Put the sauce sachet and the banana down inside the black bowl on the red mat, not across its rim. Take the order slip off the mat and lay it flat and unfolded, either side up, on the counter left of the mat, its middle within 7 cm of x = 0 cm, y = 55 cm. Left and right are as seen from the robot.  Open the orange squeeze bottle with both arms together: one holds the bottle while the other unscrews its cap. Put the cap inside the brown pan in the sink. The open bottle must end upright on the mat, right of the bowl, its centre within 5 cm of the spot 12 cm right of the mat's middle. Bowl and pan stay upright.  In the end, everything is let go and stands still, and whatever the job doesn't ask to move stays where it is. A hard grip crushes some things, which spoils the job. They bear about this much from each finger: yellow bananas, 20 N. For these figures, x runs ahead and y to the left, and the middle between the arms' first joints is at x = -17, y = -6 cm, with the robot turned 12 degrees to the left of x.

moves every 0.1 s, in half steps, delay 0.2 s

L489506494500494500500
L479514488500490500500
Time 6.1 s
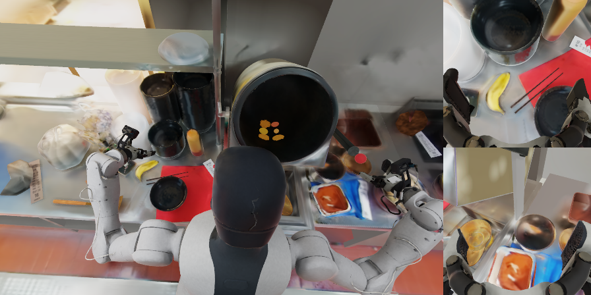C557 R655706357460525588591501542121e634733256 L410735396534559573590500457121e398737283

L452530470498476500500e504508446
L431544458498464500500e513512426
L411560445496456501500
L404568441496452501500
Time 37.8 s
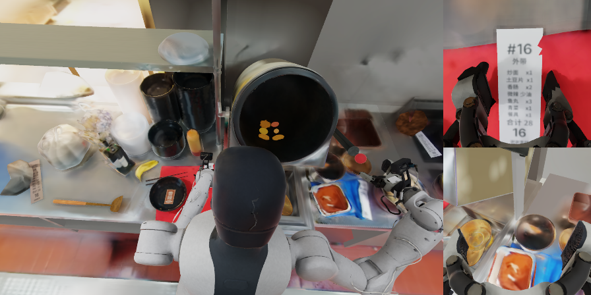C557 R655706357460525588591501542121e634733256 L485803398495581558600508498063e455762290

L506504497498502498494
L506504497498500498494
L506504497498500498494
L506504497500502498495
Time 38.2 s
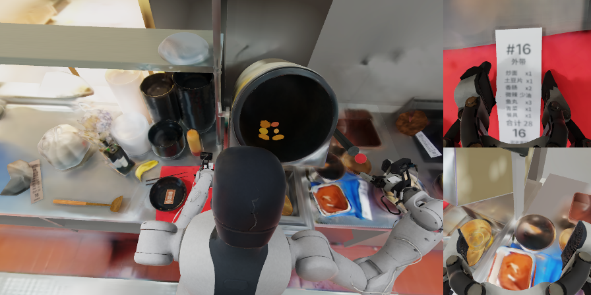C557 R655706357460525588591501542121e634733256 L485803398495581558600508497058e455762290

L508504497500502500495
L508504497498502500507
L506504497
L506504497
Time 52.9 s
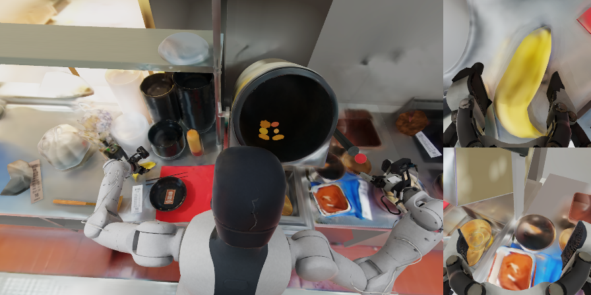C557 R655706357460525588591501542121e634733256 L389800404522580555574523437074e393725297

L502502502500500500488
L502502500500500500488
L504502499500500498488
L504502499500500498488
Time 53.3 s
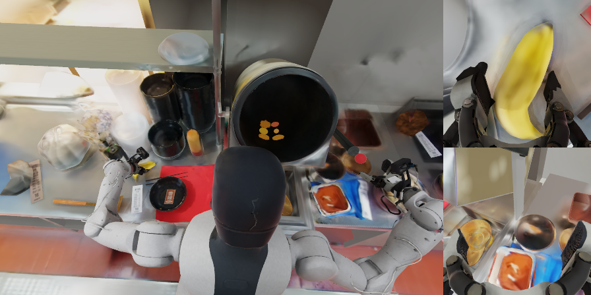C557 R655706357460525588591501542121e634733256 L389801404521581555574524437063e393725298

L502502498498500500488
L502502500500500500488
L502500500500500500488
L500500500500500500488
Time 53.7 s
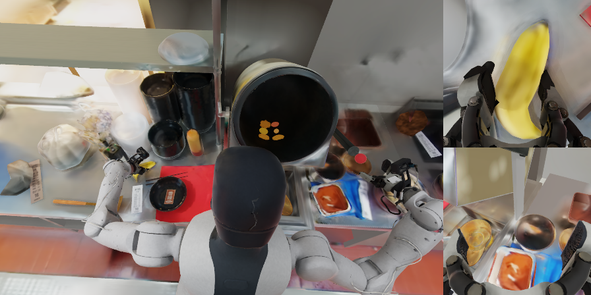C557 R655706357460525588591501542121e634733256 L389801404522581555574523437051e393725298

L500502498500500500488
L500502498500500500488
L500500498500500500488
L500500500498500500494
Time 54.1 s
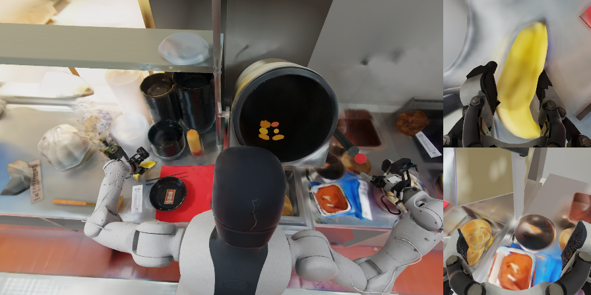C557 R655706357460525588591501542121e634733256 L389801404522580555574524437046e393725298

L500500500500500500494
L500500500500500500494
L498500500500500500504
hold
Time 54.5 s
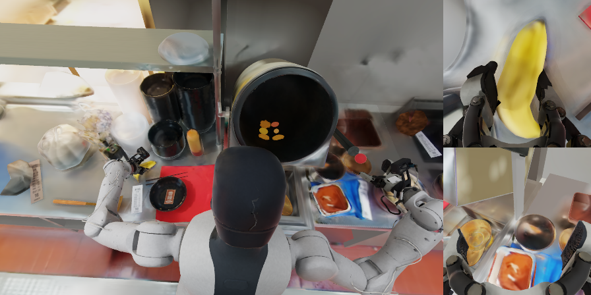C557 R655706357460525588591501542121e634733256 L389801404522581555574523437045e393725298

hold
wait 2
L500486500
L502474498
L509450492
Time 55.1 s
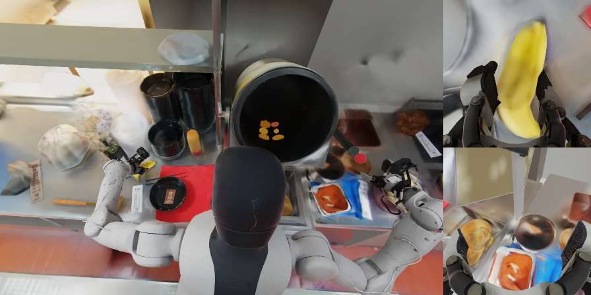C557 R655706357460525588591501542121e634733256 L389801404522581555574523437045e392724297

L516434487
L535418469502498500500
L552414452500496500500
L572438430498496502500
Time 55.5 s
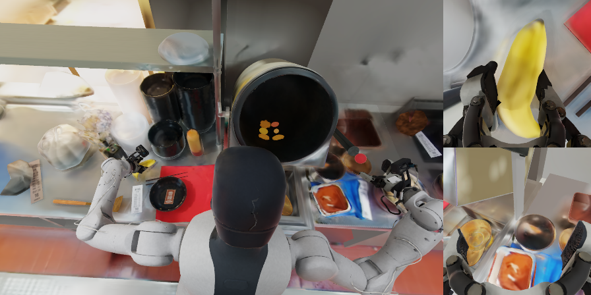C557 R655706357460525588591501542121e634733256 L392791401521581555575523438045e388717293

L579466420498496502500e480278514
L561496436e498328535
L557514424491500506500e519374537
L578510414496490503500
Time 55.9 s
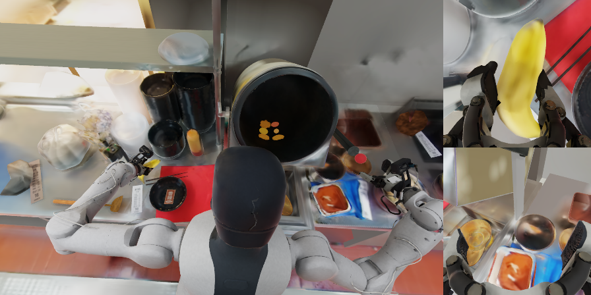C557 R655706357460525588591501542121e634733256 L404779391519579558579523443045e382689287

L594502405498492500500
L597500407498492498500
L583500420498494498500
L577498431498496498500
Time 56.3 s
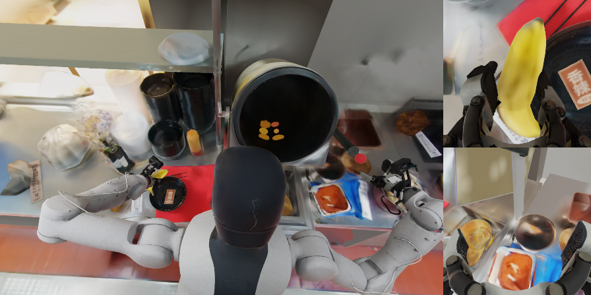C557 R655706357460525588591501542121e634733256 L418780375513580558582524449045e385671292

L551498456500496498500
L537498471
L516498489
L509498494
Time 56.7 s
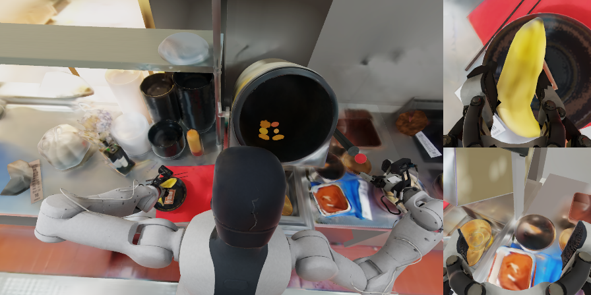C557 R655706357460525588591501542121e634733256 L430780363511581558584524451045e386668291

hold
hold
L504498501
L504498501
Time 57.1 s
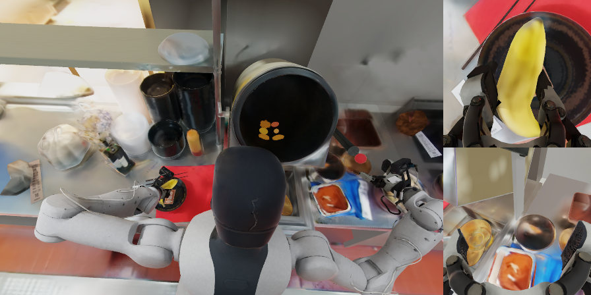C557 R655706357460525588591501542121e634733256 L432780362511581558584523451045e386669291

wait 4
L498518498
L497536496
L495554497
L496562499
L496552499
L498538498
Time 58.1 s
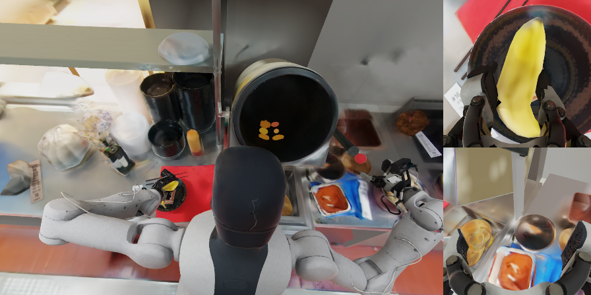C557 R655706357460525588591501542121e634733256 L432787362512580558584523451045e384677291

L500518500500498500519
L498508498500498500519
L498502500500498500513
hold
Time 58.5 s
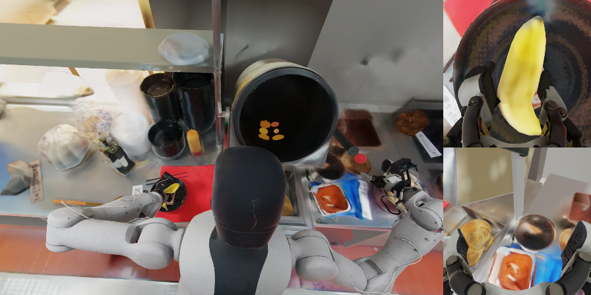C557 R655706357460525588591501542121e634733256 L432794362511580558584523452055e382687288

hold
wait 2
L497488496
L495474493
L498444500500502502506
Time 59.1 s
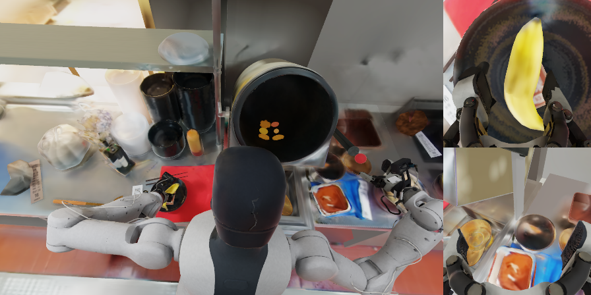C557 R655706357460525588591501542121e634733256 L432793362511581558585523452063e382685288

L501424506498502502506
L509422529500502502519
L514432544502502500516
L515450540504502499515
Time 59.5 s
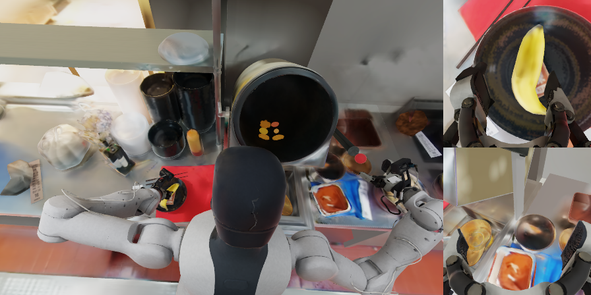C557 R655706357460525588591501542121e634733256 L431783362510581557585523452070e385672292

L509466529502502502507
L506486511
L503494508
hold
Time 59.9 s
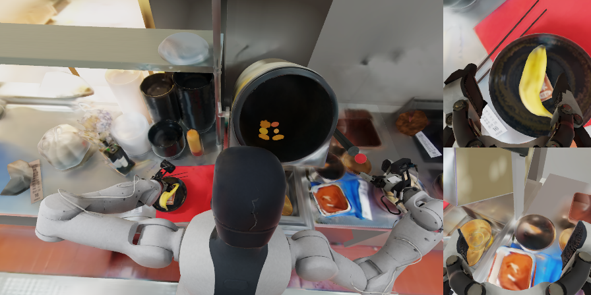C557 R655706357460525588591501542121e634733256 L434774368511581558584523452088e386668292

hold
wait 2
L498500502500498498500e499502496
L492496512e496508491
L484492523499494494500e491518483
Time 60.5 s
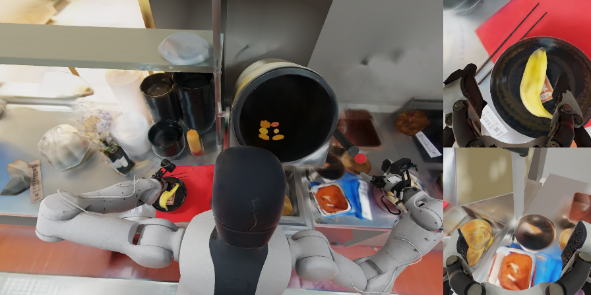C557 R655706357460525588591501542121e634733256 L434774369511581558584523452088e386668292

L476488537499492492500e488532478
L476484545496492489500e485544476
L478476555495492487500e484554479
L483472560497494484500e487564484
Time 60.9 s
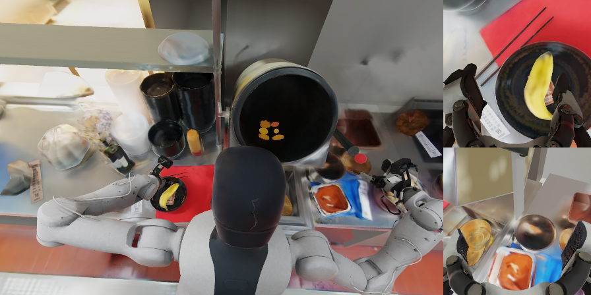C557 R655706357460525588591501542121e634733256 L431773373512582556587518454088e384673289

L493468562496498480500e489570494
L504462564496504480500e495574507
L514454567496510480500e500576522
L525448567497516482500e507572537
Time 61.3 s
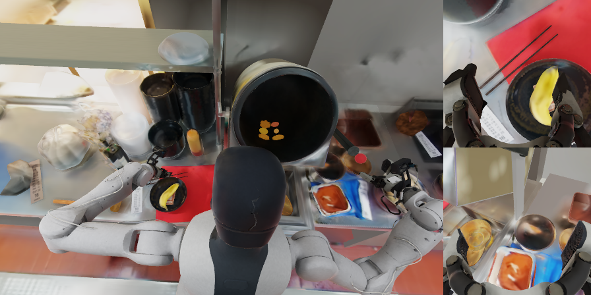C557 R655706357460525588591501542121e634733256 L428768384521583552589506454088e382686287

L532442565497520484500e513566550
L540436564500524488500e519554561
L544432561503528493500e525542569
L543430555504530497500e530528572
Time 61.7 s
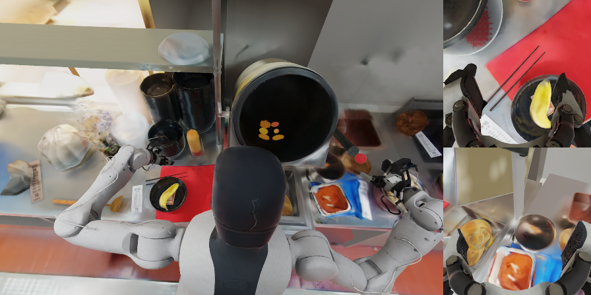C557 R655706357460525588591501542121e634733256 L433759395536582544582494443088e384699294

L542430551506530499500e532516571
L537434546507528503500e531506568
L532440539507524505500e529498560
L526446532507520505500e525492548
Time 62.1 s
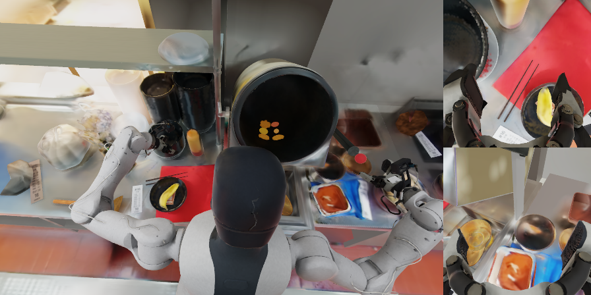C557 R655706357460525588591501542121e634733256 L441746405546581536567495426088e389705308

L520458523505514505500e519490537
L513474514503508504500e512494522
L507488505e506498509
hold
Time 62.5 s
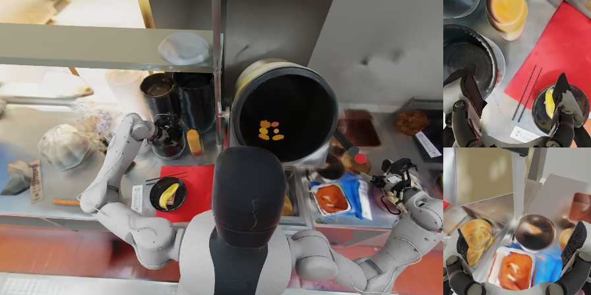C557 R655706357460525588591501542121e634733256 L445737410547582533558500418088e394704317

hold
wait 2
R497514496502502500500 L510498510
R495528493502506500500 L520498521498502502500
R487562482504512501500e452548460 L538500540497502505500
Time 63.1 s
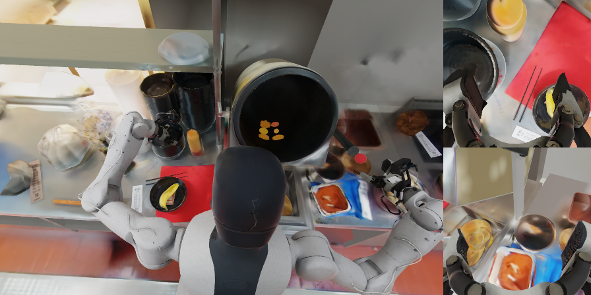C557 R656707357460525588591501541121e632734255 L446737411547582533557500418088e395704319

R481586473509516502500e426568451 L550500552497500507500
R471616465507516503500 L543498543e537476546
R463620466509516504500 L527498527e522470529
R444616474509512506500 L505500513
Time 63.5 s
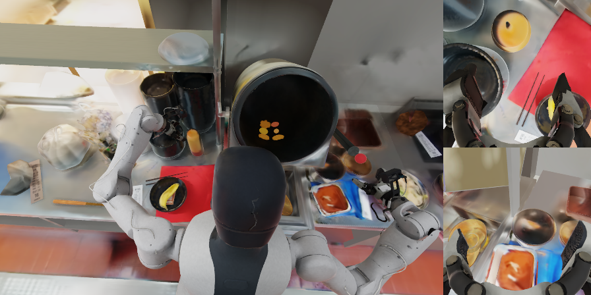C557 R654720353468522592595499533121e622743249 L453737418545584531556501417088e402704327

R431610480511508506500 L503500504
R414598487509502504500
R397606484502494502500e449460389 Le498482500
R382596491500486502500e463464419 Le496478501
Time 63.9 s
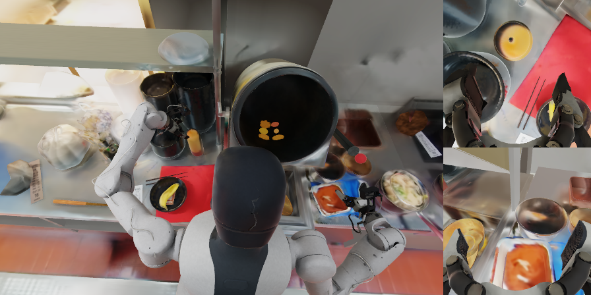C557 R644741349476514596597498524121e601755243 L455736421544584531556501417088e403701330

R378580498499482504500 L494500501
R377564504499478504500
R376554511503478504500e487490482
R376552511502476502500
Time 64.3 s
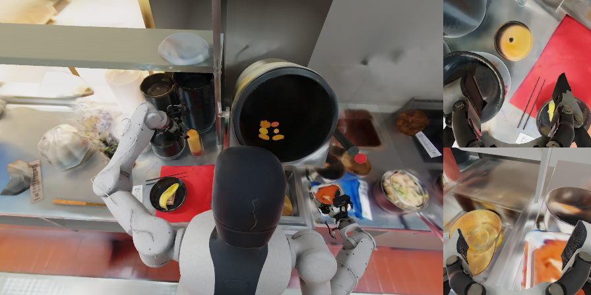C557 R623759348468513594595499533121e593751229 L455736421544584531556501417088e403699329

R374552509500476502500 Le498480500
R392540512503480504500e494504501 Le498480500
R405532512503482504500e510496500
R436528506500488502500
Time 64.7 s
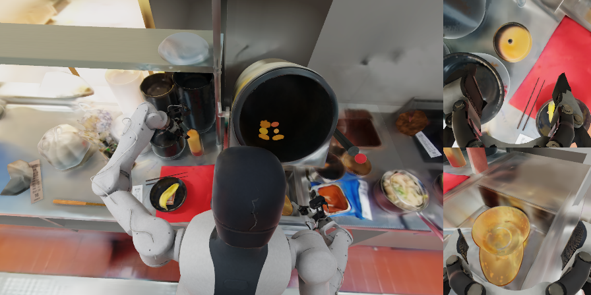C557 R599770350454512588588499547121e589751227 L455736421544584531556501417088e403697329

R462522501498492502500
R486510501e524488496
R496504501e523488494
R497508496
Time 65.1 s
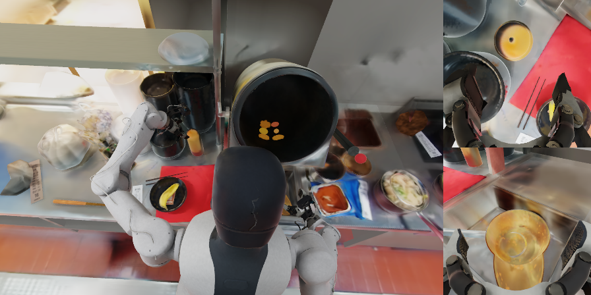C557 R588773352447510584585499553121e590751228 L455737421544584531556501417088e402697329

R500506498
R500506500
R502504500
hold
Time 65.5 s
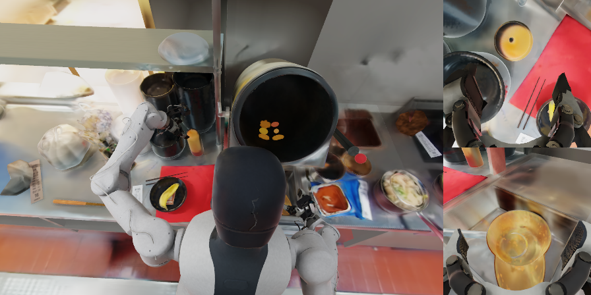C557 R587774352446510584584499554121e593749227 L455736421544584531556501417088e402696329

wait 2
L507514505
L514526512
L530552519
L541568525
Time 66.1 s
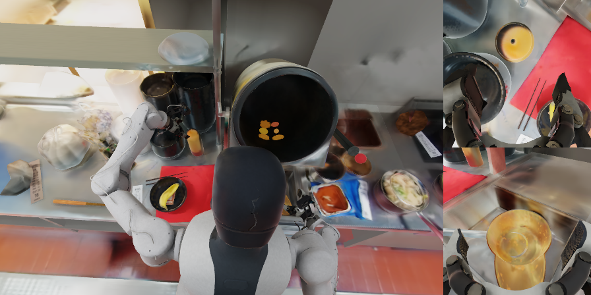C557 R587774352446510584584500554121e593749227 L456737422544584532557501418088e403697330

L539568521
L532556519
L523540514
L520530507
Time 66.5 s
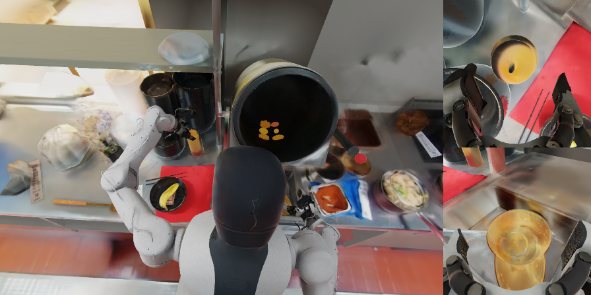C557 R587774352446510584584500554121e593749227 L462749427544584532557501418088e408701334

L511518502498502502477
L504508499498502502477
L502502500498502500468
L504504497498502500480
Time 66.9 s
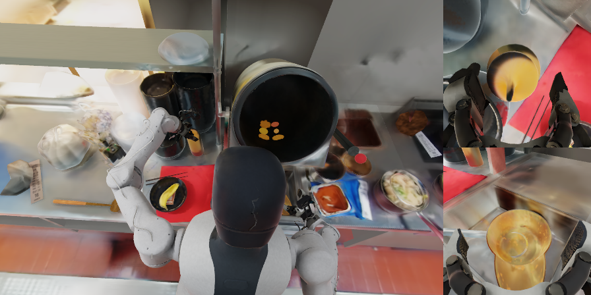C557 R587774352446510584584500554121e593749227 L465753429544584531557501418074e411702336

L506504497500502500486
L506504497500502500486
L504504497500500500486
L504504497
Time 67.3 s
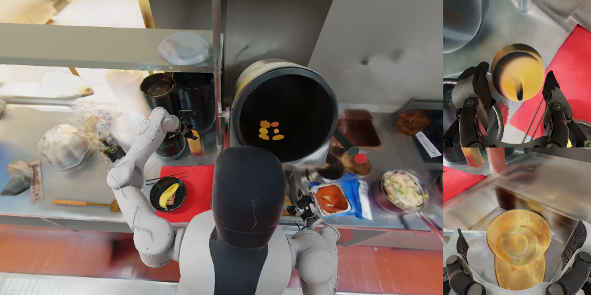C557 R587774352446510584584500554121e593749227 L465753429544585531556501417063e412702336

L502504498
L502504498
L500504498
L500504498
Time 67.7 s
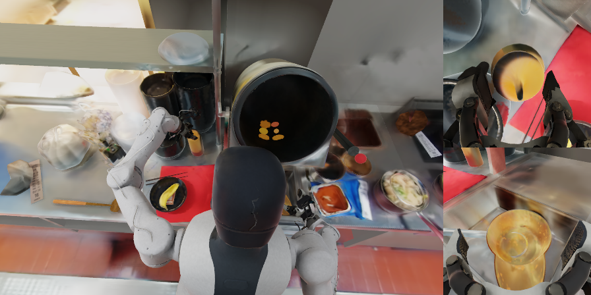C557 R587774352446510584584500554121e593749227 L465753429544584531557501418063e411702336

L500504498
L502504498
L502504498
L500504498
L500504498
R484502503500498500500 L501490492
R469502508500494500500 L499476486
R428502517502486500500e535496512 L501464471
R397502525502480502500e549498522 L501452461
R368502524502470502500 L504460444
R363498529502470502500 L506474432
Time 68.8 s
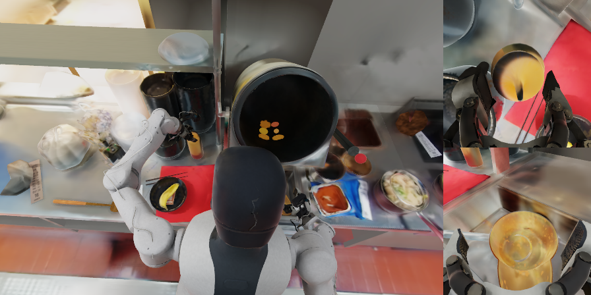C557 R579776354443511581582500557121e596750229 L465751423542586529556500417063e408702333

R364496535504472501500e528526564 L504484422
R366500537504474501500e530526572 L506482424
R366506533502474500500 L507478426
R368506537502478502500 L505480428
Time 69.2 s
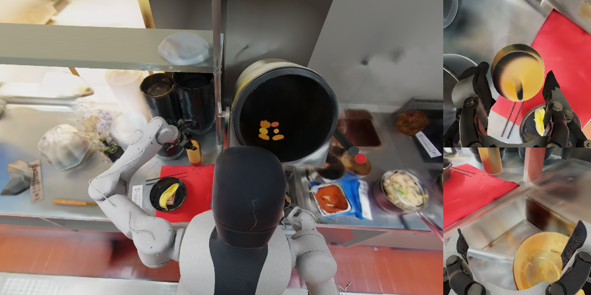C557 R553777361429510570570499572121e600754239 L466750408542586529556500417063e398701324

R367500541503482504500 L503482449
R368500543501484504500e469534587 L502482467
R368498545501484504500e466528590 L502482491
R368502543502484502500 L503482504
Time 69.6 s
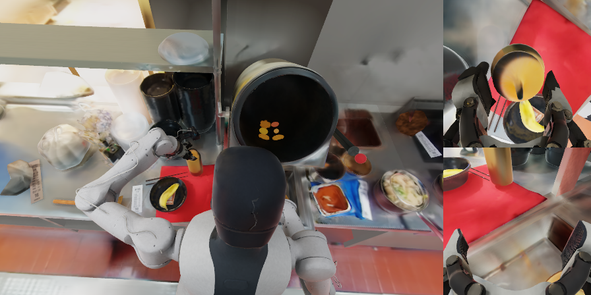C557 R528779368420510559559499581121e596761255 L467750394543586529556500417063e391699315

R368500547503488504495 L500482510
R366498547503488504495 L500482510
R382496542503490504500 L500482510
R393494536501490504500 L502482510
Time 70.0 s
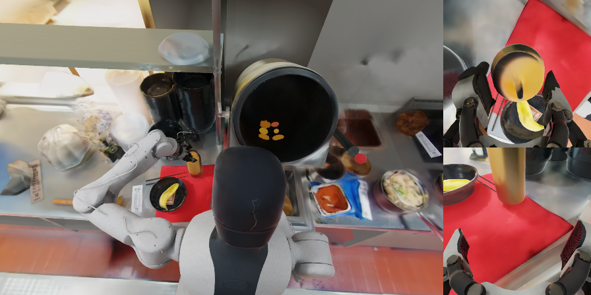C557 R503781377415509551552499586118e587766271 L467749392543586529556500417063e391699313

R425496524500492502500 L501486508
R450492515 L501490506
R477496506 L499494504
R488496500
